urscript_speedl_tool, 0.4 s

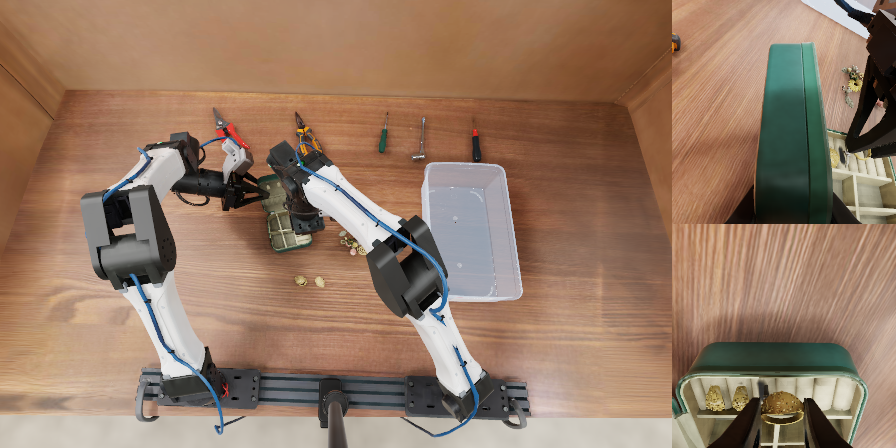R -77 812 322, -15 99 -2, 24 2 -97, 21. L -167 775 390, 88 46 8, 26 -35 -90, 23. Camera 857, 0 93 37, 100 0 0

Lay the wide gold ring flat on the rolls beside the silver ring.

speedl(in_tool([0.000, 0.000, 0.001, 0.00, 0.00, 0.00]), a=5) # right
rq_move(206) # right
speedl(in_tool([0.000, 0.000, 0.000, 0.00, 0.00, 0.00]), a=5) # left
rq_move(200) # left
